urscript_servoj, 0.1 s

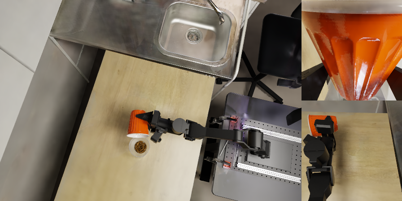R joints 3 122 94 28 4 -85, 644 19 211, 100 -2 -1, 1 -10 100, 77. Camera 560 159 1186, 5 -23 -97, -97 -23 0
servoj([0.0493, 2.1355, 1.6376, 0.4820, 0.0646, -1.4749])
rq_move(28)

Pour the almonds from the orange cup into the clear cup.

servoj([0.0131, 2.1653, 1.6141, 0.5037, 0.0452, -1.2770])
rq_move(32)
